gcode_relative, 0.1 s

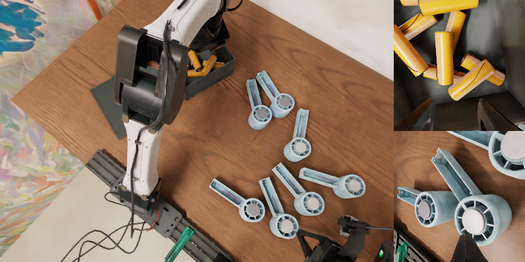R 170 -87 103, 22 64 -73, 25 -76 -59, 0. L 425 381 120, 10 17 -98, 85 -53 -1, 36. Camera 57 118 704, 26 21 -94, 61 -79 -1

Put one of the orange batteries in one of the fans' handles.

T2 G91 G1 X0.9 Y8.0 Z-9.1 A0.0 B0.0 C0.0 S34.2
